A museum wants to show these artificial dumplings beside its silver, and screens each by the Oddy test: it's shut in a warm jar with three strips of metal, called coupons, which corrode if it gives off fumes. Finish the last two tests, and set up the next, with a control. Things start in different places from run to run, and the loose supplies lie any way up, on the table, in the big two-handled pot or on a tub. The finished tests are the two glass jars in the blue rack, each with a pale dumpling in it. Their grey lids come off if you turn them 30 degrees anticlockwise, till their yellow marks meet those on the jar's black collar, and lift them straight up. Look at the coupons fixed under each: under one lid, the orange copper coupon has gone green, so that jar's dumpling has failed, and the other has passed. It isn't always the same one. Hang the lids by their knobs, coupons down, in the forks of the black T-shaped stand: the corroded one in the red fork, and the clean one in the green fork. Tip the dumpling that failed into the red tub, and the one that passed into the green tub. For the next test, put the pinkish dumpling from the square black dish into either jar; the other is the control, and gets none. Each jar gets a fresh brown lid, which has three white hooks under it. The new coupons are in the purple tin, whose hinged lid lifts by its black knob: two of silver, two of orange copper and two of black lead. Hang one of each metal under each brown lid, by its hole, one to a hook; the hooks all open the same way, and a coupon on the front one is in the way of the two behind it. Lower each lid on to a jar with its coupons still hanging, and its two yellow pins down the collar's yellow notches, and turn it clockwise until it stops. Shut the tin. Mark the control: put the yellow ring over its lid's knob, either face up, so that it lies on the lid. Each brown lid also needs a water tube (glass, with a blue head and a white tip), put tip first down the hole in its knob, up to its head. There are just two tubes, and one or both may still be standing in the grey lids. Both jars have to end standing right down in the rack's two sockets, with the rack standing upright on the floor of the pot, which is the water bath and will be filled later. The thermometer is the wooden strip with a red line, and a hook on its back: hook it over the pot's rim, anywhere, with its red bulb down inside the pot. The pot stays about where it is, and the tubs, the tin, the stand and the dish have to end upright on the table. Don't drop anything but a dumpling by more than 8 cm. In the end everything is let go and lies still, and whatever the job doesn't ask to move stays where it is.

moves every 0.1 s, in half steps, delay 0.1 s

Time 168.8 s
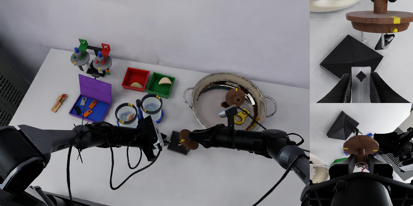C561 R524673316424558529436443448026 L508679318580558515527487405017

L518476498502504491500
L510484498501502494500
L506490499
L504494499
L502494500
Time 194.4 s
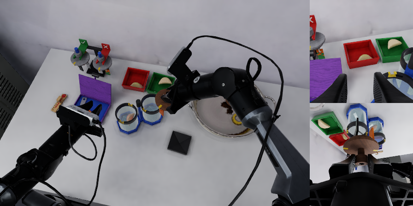C561 R503647337453581534447504416026 L452649335538531587591502460024

R436528555 L496506501
R457532538 L496506501
R478516521503502503490 L496504501
R486498513505502505490
R490486508507502505490
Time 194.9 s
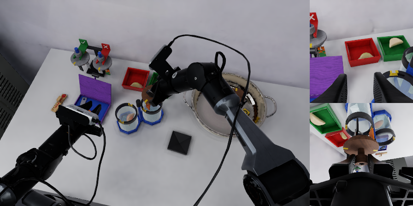C561 R494656345454582533446503416026 L452650335537532587592502461024

R490480508507502505490
R491480506505502505490
R491482504505502505490
R491484504505502505490
R492486502
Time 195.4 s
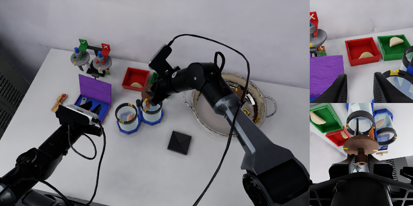C561 R493655347453582534446504416026 L451650335537532587592502461024

R496488499
R500492498
R502494498
hold
hold
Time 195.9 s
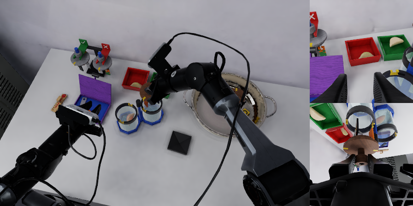C561 R492653347452580536445505416026 L451650335537532587592502461024

hold
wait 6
R500492500 L524506499500508500494
R502482500 L549512500500518502494
R502472500 L590518501506532499488
R502466500502498498490 L621522502511540496490
